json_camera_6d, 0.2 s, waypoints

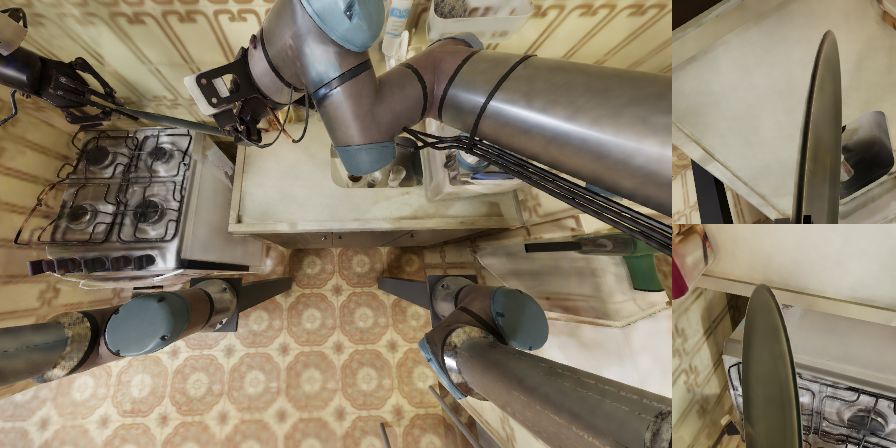R -206 -216 375, -72 -6 70, 0 100 9, 67. L -462 -249 426, 72 19 66, 37 -92 -13, 7. Camera 857, 1 -24 -97
{"right": {"position": [-0.206, -0.216, 0.375], "rotation": [0.698, -0.064, 0.713, 0.000, 0.996, 0.090], "gripper": 0.067}, "left": {"position": [-0.462, -0.249, 0.426], "rotation": [-0.584, -0.341, 0.736, 0.369, -0.920, -0.134], "gripper": 0.007}}

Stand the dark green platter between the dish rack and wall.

{"right": {"position": [-0.227, -0.217, 0.391], "rotation": [0.697, -0.074, 0.714, 0.006, 0.995, 0.098], "gripper": 0.068}, "left": {"position": [-0.455, -0.252, 0.425], "rotation": [-0.564, -0.340, 0.752, 0.369, -0.919, -0.139], "gripper": 0.000}}
